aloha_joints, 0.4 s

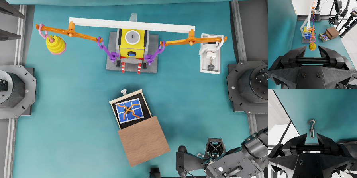R joints 45 14 27 17 62 40, -257 -289 28, -1 -34 -94, 100 -6 1, 39. L joints 90 -46 43 120 -95 -92, 114 290 308, -6 -86 -51, -100 6 2, 49. Camera -150 0 778, 20 -1 -98, -2 -100 0
[1.569, -0.797, 0.743, 2.096, -1.664, -1.602, 0.79, 0.787, 0.253, 0.477, 0.291, 1.087, 0.694, 0.63]

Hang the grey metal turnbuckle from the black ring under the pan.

[1.569, -0.797, 0.743, 2.096, -1.664, -1.602, 0.79, 0.780, 0.274, 0.506, 0.290, 1.039, 0.671, 0.63]
